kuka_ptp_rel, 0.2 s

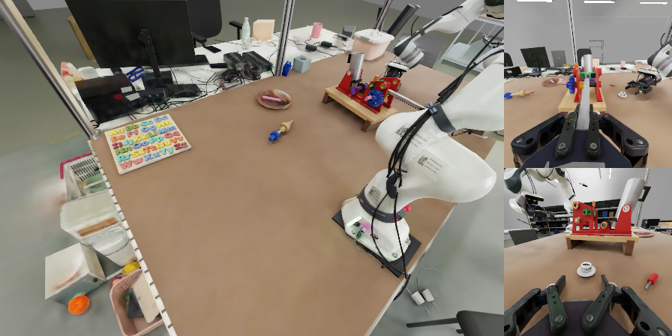R joints -49 46 36 -124 41 114 -152, 413 -383 32, -24 93 -27, 97 25 -1, 77. L joints -104 28 1 -116 75 99 -142, 128 -57 178, 96 -11 -27, -12 -99 -2, 23. Camera 4 1086 669, 47 -45 -76, -62 -78 7

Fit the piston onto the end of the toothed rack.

R: PTP_REL {A1 -0.11, A2 0.08, A3 0.12, A4 0.01, A5 -0.10, A6 0.11, A7 0.07}
R: GRIP(75.9)
L: PTP_REL {A1 0.00, A2 0.03, A3 0.00, A4 0.04, A5 0.00, A6 -0.02, A7 -0.09}
L: GRIP(0.2)
